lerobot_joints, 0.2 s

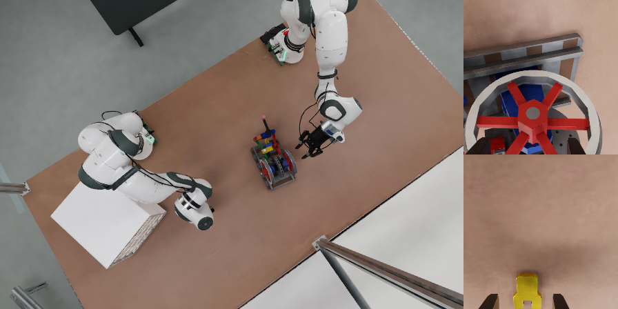R joints -8 23 21 -129 -2 121 13, 367 -408 39, -52 0 -85, 2 -100 -1, 42. L joints -54 19 28 -123 -84 135 -35, 526 162 163, 10 -71 -70, 95 -15 29, 59. Camera 547 -258 1466, -16 9 -98, 56 83 -1
{"right_j1.pos": -7.7, "right_j2.pos": 23.4, "right_j3.pos": 21.0, "right_j4.pos": -129.1, "right_j5.pos": -1.6, "right_j6.pos": 120.5, "right_j7.pos": 13.2, "right_grip.pos": 47, "left_j1.pos": -53.5, "left_j2.pos": 19.1, "left_j3.pos": 28.5, "left_j4.pos": -123.4, "left_j5.pos": -83.6, "left_j6.pos": 135.2, "left_j7.pos": -34.8, "left_grip.pos": 66}

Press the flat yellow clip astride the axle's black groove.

{"right_j1.pos": -7.0, "right_j2.pos": 24.0, "right_j3.pos": 20.5, "right_j4.pos": -131.6, "right_j5.pos": -2.2, "right_j6.pos": 124.9, "right_j7.pos": 15.1, "right_grip.pos": 47, "left_j1.pos": -53.5, "left_j2.pos": 19.1, "left_j3.pos": 28.5, "left_j4.pos": -123.4, "left_j5.pos": -83.6, "left_j6.pos": 135.2, "left_j7.pos": -34.8, "left_grip.pos": 66}
